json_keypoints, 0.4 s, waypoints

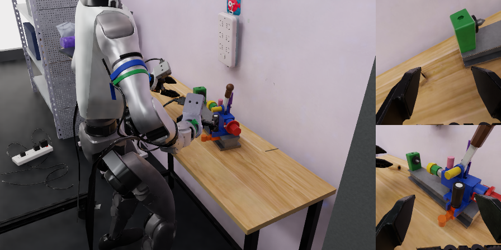R 241 -45 119, 64 75 -17, 76 -65 0, 78. L 244 248 96, 90 8 -43, -9 -92 -37, 64. Camera -87 -875 585, 28 83 -48, 95 -32 0
{"right": {"points": [163.9, -134.6, 138.7, 203.1, -12.7, 118.5, 278.1, -76.4, 118.8]}, "left": {"points": [136.0, 237.7, 147.3, 240.3, 208.8, 80.5, 247.8, 286.5, 111.5]}}

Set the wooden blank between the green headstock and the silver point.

{"right": {"points": [163.8, -134.5, 138.7, 202.8, -12.3, 118.6, 278.3, -76.5, 118.8]}, "left": {"points": [149.9, 281.5, 137.9, 251.9, 278.1, 59.5, 218.7, 364.7, 67.9]}}
